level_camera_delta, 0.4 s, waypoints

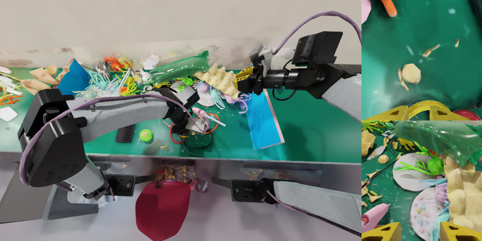R 205 325 316, -72 48 50, 58 1 82, 29. L 26 509 179, 34 93 -11, -28 -1 -96, 15. Camera 550, -2 91 42, 100 2 0

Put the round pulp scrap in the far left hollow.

R500500500500500500501 L511499503500498495499
